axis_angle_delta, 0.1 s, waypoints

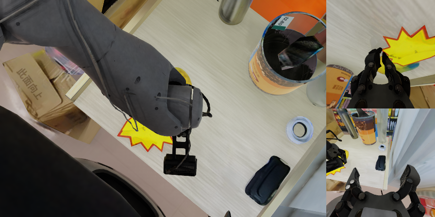R 252 -244 143, 96 14 -26, 15 -99 2, 121. L 328 10 11, 5 -7 -100, -58 81 -9, 0. Camera 210 -40 1023, 12 10 -99, 63 -78 0

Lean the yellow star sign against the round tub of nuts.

left position: -1.7 2.2 -0.5; rotation: 0.74 0.65 -0.15 1.1
